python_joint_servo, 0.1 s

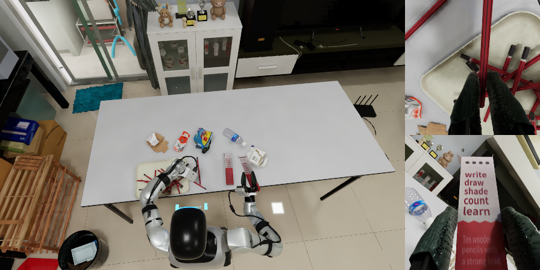R joints 9 -50 24 -6 -3 -13 -46, 312 -253 175, 95 -3 30, -24 -69 68, 42. L joints -87 38 -88 27 -2 12 -70, 357 83 77, 16 -6 -99, -84 52 -16, 6. Camera -101 -13 1185, 54 -2 -84, -3 -100 0
right.servo_j([0.156, -0.881, 0.423, -0.099, -0.046, -0.220, -0.807])
right.gripper.move(0.042)
left.servo_j([-1.522, 0.655, -1.544, 0.464, -0.043, 0.204, -1.226])
left.gripper.move(0.006)

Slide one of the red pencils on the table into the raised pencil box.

right.servo_j([0.126, -0.830, 0.482, -0.150, -0.133, -0.144, -0.822])
right.gripper.move(0.000)
left.servo_j([-1.630, 0.885, -1.484, 0.166, 0.049, 0.139, -1.083])
left.gripper.move(0.000)
